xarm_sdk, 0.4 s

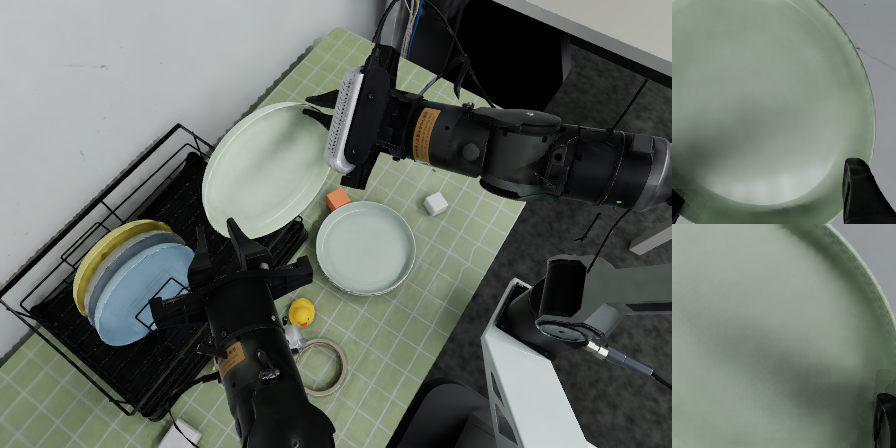R 363 -265 392, 92 3 -38, 24 -81 54, 4. L 363 -92 370, 81 -52 -27, 58 79 19, 22. Camera 179 -13 773, 21 -35 -91, -84 -55 2
right.set_servo_cartesian([362.6, -264.8, 392.0, 125.2, -48.8, 63.7])
right.set_gripper_position(33)
left.set_servo_cartesian([363.3, -92.4, 369.7, 145.1, 70.7, 110.5])
left.set_gripper_position(191)

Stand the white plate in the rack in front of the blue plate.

right.set_gripper_position(0)
left.set_servo_cartesian([385.3, -106.1, 360.8, 143.3, 70.4, 108.9])
left.set_gripper_position(198)
